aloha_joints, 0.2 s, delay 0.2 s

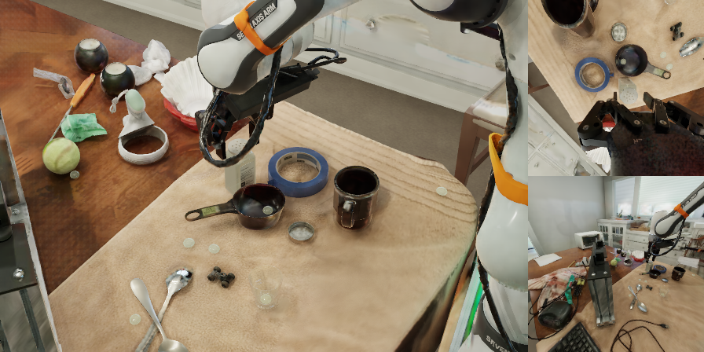R joints -20 15 -2 -127 -1 141 12, 510 -201 103, -2 0 -100, 54 84 -1, 64. Camera 38 814 1084, 28 -67 -68, -92 -38 0
[-0.350, 0.262, -0.027, -2.210, -0.021, 2.459, 0.202, 0.72]

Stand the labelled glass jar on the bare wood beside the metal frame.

[-0.366, 0.308, -0.020, -2.229, -0.007, 2.532, 0.151, 0.71]
